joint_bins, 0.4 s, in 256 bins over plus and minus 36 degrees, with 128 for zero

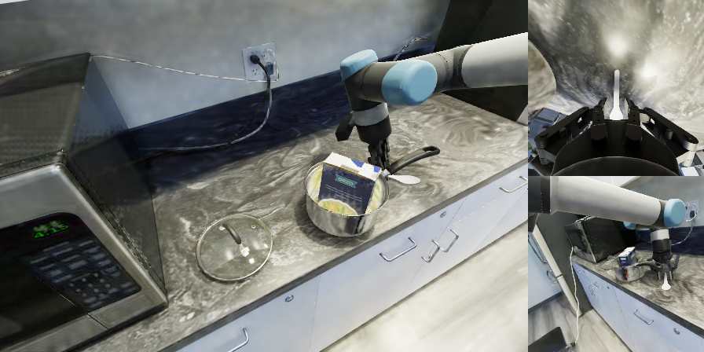R joints -188 -49 73 -97 -105 -41, 664 -25 23, -33 -22 -92, 57 -82 -1, 36. Camera 341 467 492, 68 -30 -67, -47 -88 -8

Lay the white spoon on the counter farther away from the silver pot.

128 128 129 127 128 128 0
